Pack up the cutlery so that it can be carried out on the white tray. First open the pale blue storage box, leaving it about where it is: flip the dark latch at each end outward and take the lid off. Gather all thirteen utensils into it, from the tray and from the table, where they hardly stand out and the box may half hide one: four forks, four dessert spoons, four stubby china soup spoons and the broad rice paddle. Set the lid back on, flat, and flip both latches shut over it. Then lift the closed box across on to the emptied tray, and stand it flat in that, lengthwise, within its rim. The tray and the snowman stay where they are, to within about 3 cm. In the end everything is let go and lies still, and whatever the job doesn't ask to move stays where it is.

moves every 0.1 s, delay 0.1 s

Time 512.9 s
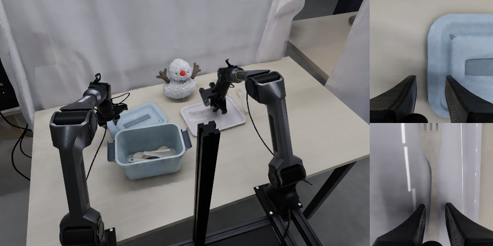C546 R532709473485597521470476592017 L420696434488597522585499553034

R500503499500500500491
R501503499499500500492
R501503498499500500492
R501502498
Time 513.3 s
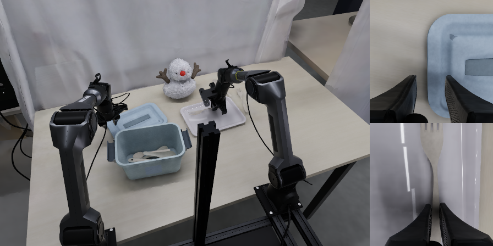C546 R532709473485597521470475592009 L420696434488597522585499553034

R500503498
R500502498
R500502498
R500502499
R500502499
R501502499
R501502499
R500502499
R500501499
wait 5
R502486501
R504471504
R496457495500501501492
R488445487501503503492
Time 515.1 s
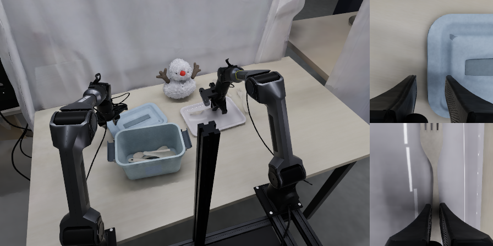C546 R532708472485597518469478593009 L420696434488597522585499553034

R474439473502505505492
R462439461501506507492
R456444452499507507492
R455447449499507508492
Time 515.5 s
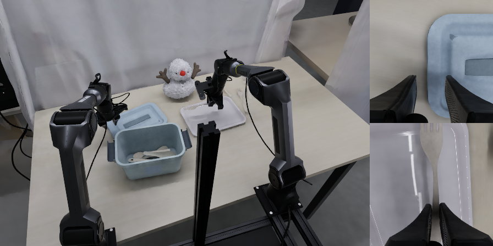C546 R524693463482597517474479594009 L420696434488597522585499553034

R456449448499508508492
R456450448499508508492
R455452448498508508492
R455453447498508508492
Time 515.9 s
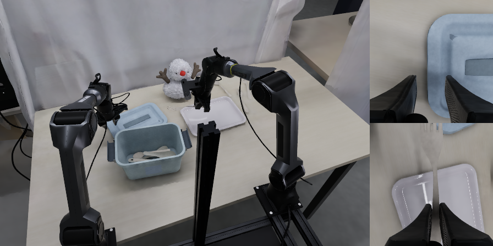C546 R509681445478596514482482597009 L420696434488597522585499553034

R455455446497509508492
R454454445497509509492
R453457444497509508492
R452461442496509507492
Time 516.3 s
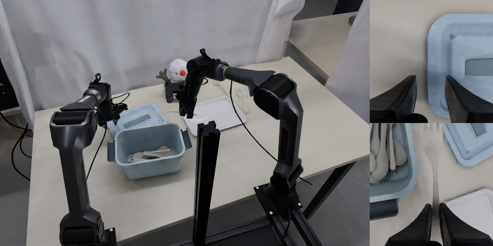C546 R494671425474596509491488599009 L420696434488597522585499553034

R454480443496509504492
R457497446495508501492
R468528461496506495492
R478550474496504491492
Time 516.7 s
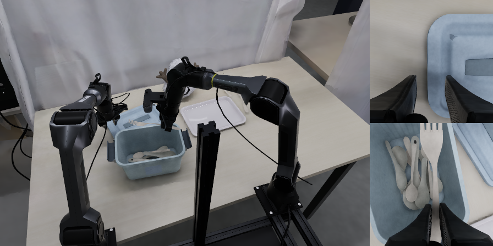C546 R479670405473596503499496600009 L420696434488597522585499553034

R489556489498502489492
R494555500500500489492
R496539505502499491492
R495526507503498494492
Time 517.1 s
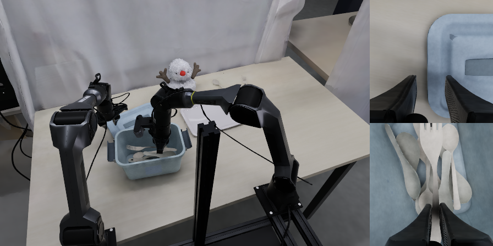C546 R477691398491600497500503600009 L420696434488597522585499553034

R493510508504499498492
R492501507504499500492
R494497506503499501492
R495496505503499502492
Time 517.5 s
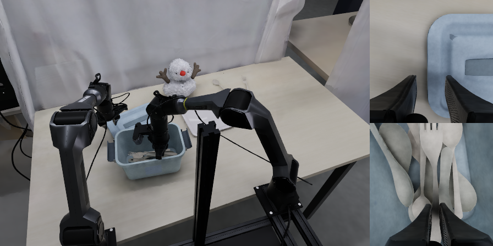C546 R476697399496600498500502600009 L420696434488597522585499553034

R496496504502499502520
R497496504502499502520
R497496503502499501515
R498496504
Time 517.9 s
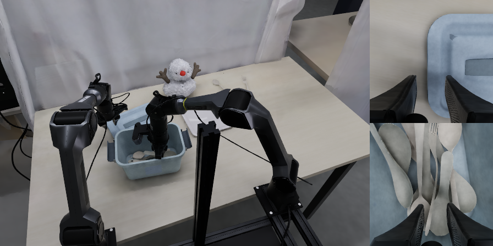C546 R476697399496600499500501600027 L420696434488597522585499553034

R498496503
R498496503
R498496502
R498496502
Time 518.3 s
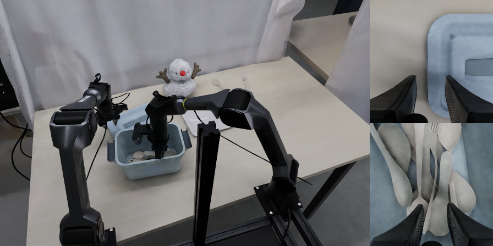C546 R476697400496600499500501600028 L420696434488597522585499553034

R498497501
R498478501501505506500
R498460502501510510500
R507444516502518513500
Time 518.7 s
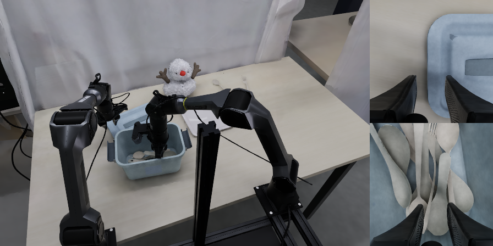C546 R475695400494600500500500600028 L420696434488597522585499553034

R517437530502523514500
R534448545501527511500
R546461553501529508500
R554477554500528505511
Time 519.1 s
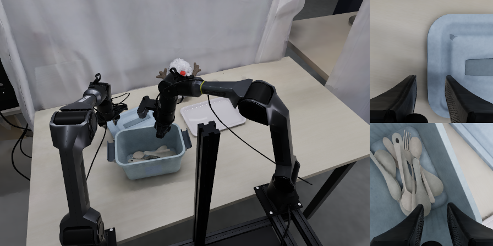C546 R480676411480598508523497597028 L420696434488597522585499553034

R557487553499528503511
R559495552499526502506
R559499551499526502500
R559503549500525502500
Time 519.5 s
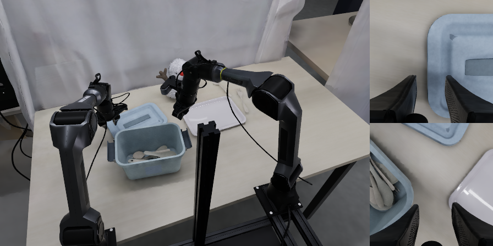C546 R499673428482597514550497587038 L420696434488597522585499553034

R558506548500525502500
R558510546500524501500
R559512545499524501500
R560517544499523501500
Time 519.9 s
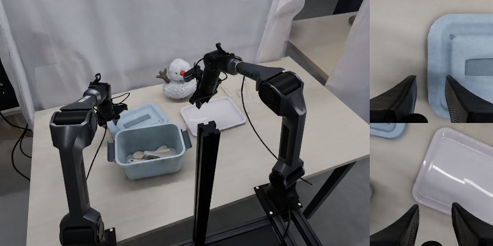C546 R518675444486597518571497571038 L420696434488597522585499553034

R560522543498523500500
R560525543498523500500
R559526542498523500500
R559525543498523501500
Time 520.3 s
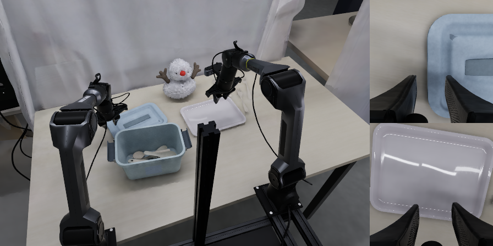C546 R537682457492598518586498551038 L420696434488597522585499553034

R559525543499523501500
R558526540499522501500
R556526538499522501500
R547525532499520501500
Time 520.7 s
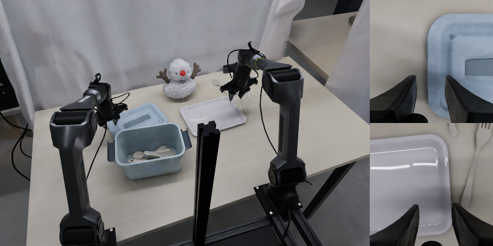C546 R556691470496599516595499530038 L420696434488597522585499553034

R539523526499518500500
R524514514499511500500
R512506507500506500500
R505501502500503500500
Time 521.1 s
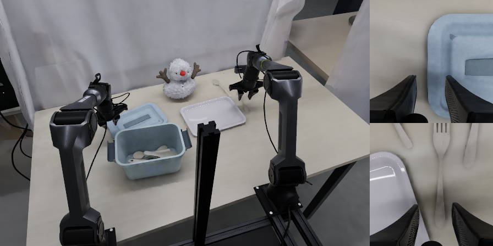C546 R567698478499599515599499514038 L420696434488597522585499553034

R503499501
R503499500
R503500500
R503500500
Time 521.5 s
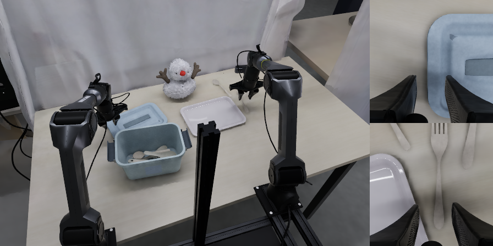C546 R567698478499599516599499513038 L420696434488597522585499553034

R503500500
R502500500
hold
hold
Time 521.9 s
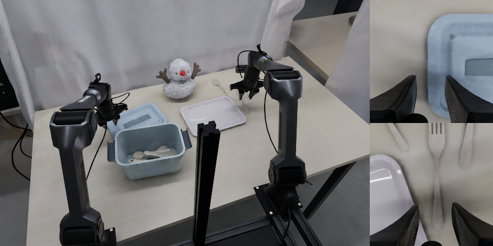C546 R568698478499599516599499512038 L420696434488597522585499553034

hold
R502516498
R504531497
R504537498
R502536500
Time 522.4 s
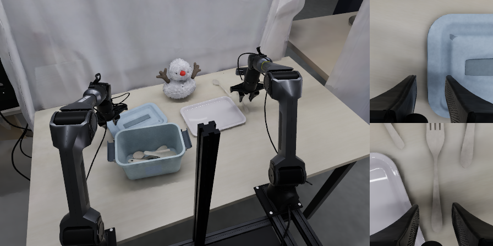C546 R569703477499599515599499511038 L420696434488597522585499553034

R500525502
R499516503
R499508502
R499505501
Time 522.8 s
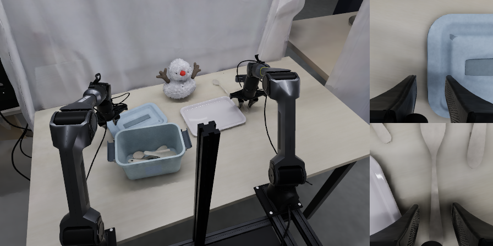C546 R569711478499599515599499511038 L420696434488597522585499553034

R499503500
R499503500
R499503500501499501462
R499503499501499500461
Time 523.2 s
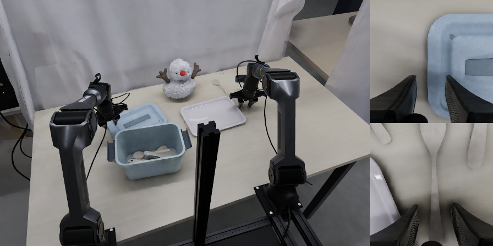C546 R569711478499599515599499511032 L420696434488597522585499553034

R500503499500499500476
R500502498499500500490
R500502498499500500490
R500502498499500500490
R500502498
R500502498
R500502498
R500502498
R500502498
R500502498
R500502498
R500502498
R502487501
R505473503
R496464495502494500490
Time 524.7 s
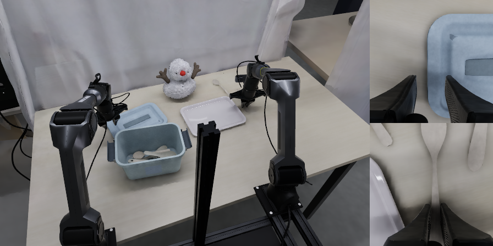C546 R569711478499599515599499511011 L420696434488597522585499553034

R485456490506488501490
R466452479509482501490
R450452471509478502490
R438454465509477502490
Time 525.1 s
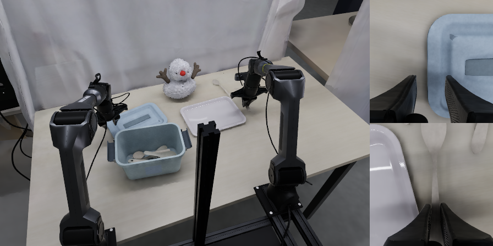C546 R566702470498599514597499524011 L420696434488597522585499553034

R435455463508478503490
R436456462508479503490
R437456462507480503490
R437458460506480503490
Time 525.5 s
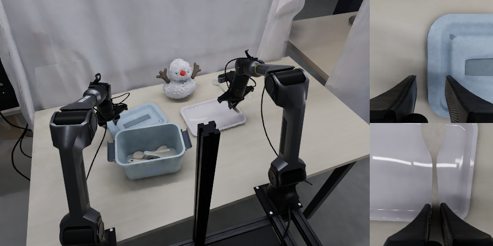C546 R547691456492598517588499547011 L420696434488597522585499553034

R437459457505481503490
R438460454504481503490
R438461453504481503490
R439462452504481504490
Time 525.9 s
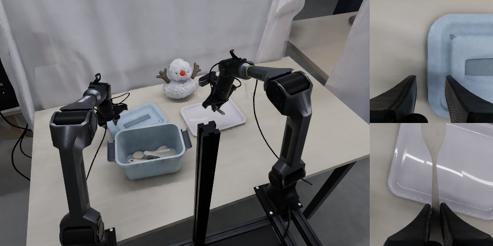C546 R527681442487598517575499566011 L420696434488597522585499553034

R439463452504481504490
R438463453504480504490
R437462453505480505490
R436464451504479505490
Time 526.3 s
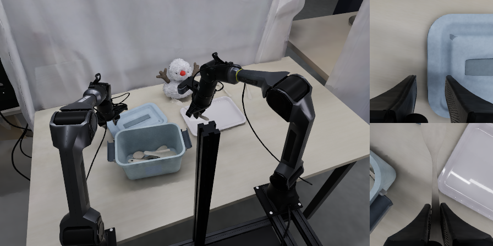C546 R508674425482597514558499582011 L420696434488597522585499553034

R436467449503478505490
R436480448502476503490
R437494446501475501490
R449522455499476496490
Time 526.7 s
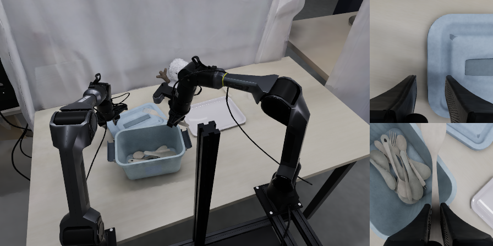C546 R487668409476597510535499594011 L420696434488597522585499553034

R460543464498476493490
R476554479498480490490
R484555491499483490490
R488539497501488493490
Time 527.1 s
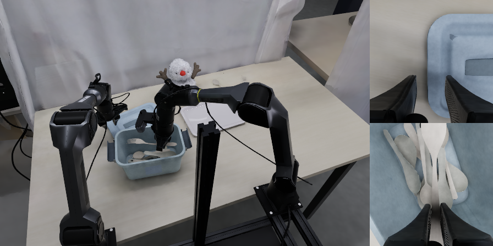C546 R478686397488599501510501599011 L420696434488597522585499553034

R488526501502491496490
R488511502502494500490
R487503502502495502490
R488496502502497503490
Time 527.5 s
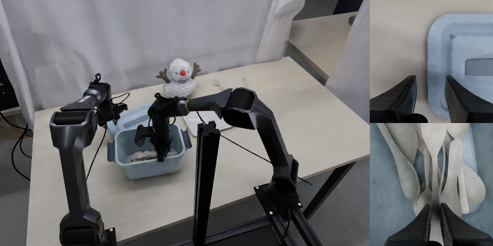C546 R478697397498600498502502600011 L420696434488597522585499553034

R489495501502498503490
R490495501502499503520
R491496500502499503520
R491496500502499503515
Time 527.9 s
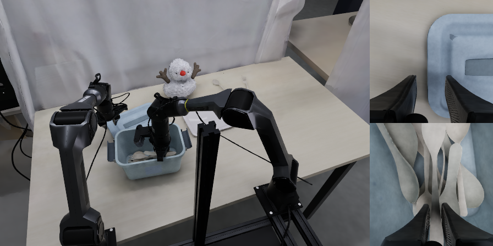C546 R478697397497600498500502600021 L420696434488597522585499553034

R491495501502499503500
R492496501502499503500
R494496500
R497497500
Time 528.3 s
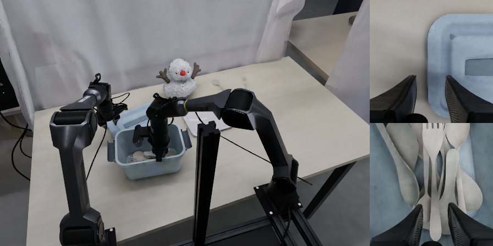C546 R476697397496600500499500600029 L420696434488597522585499553034

R498497500
R499498500
R500478501500503504500
R501459502500507508500
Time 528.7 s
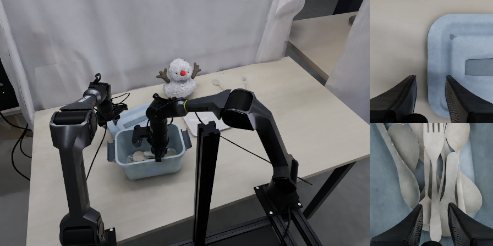C546 R475697397495600500499500600029 L420696434488597522585499553034

R511443518501512511500
R522436533502516513500
R537448550501519510500
R546462558501520507500
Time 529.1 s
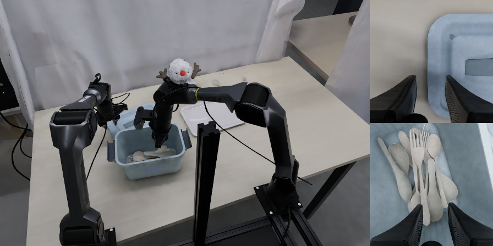C546 R477680404481598506510496599029 L420696434488597522585499553034

R551478561500519505514
R552487561500518504514
R551495561500517504507
R549498562501517505500
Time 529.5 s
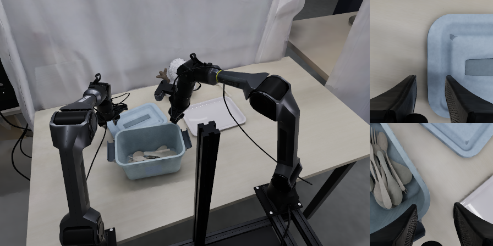C546 R492673425478597512532496595043 L420696434488597522585499553034

R548502561502517505500
R548506561502516505500
R548512560501516504500
R547517560500515504500
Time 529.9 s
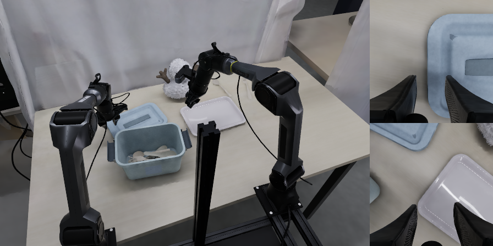C546 R508673445476595519549495587043 L420696434488597522585499553034

R546518561501515504500
R546518561502515505500
R546519560502515505500
R546520560502516505500
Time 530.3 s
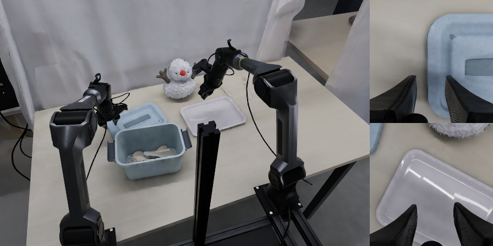C546 R523680465477594524564496577043 L420696434488597522585499553034

R546522559503515505500
R546524559503515505500
R545524557503515504500
R544525555503515504500
